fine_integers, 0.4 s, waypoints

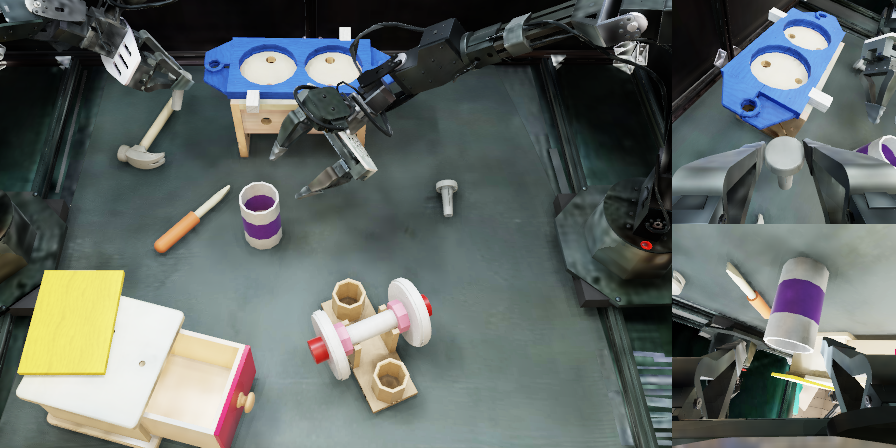R 76 31 113, -32 75 -57, -82 -53 -23, 62. L 208 189 177, 23 -72 -66, -88 -44 18, 32. Camera -500 -11 857, 55 -3 -84, -2 -100 2
7637,3105,11291,-21222,9974,9159,6212,20834,18883,17651,21253,-11899,8136,3164

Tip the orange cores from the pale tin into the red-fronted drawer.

6520,2870,7202,-17705,12198,11365,6320,24374,16661,20800,18172,-13122,9826,1788
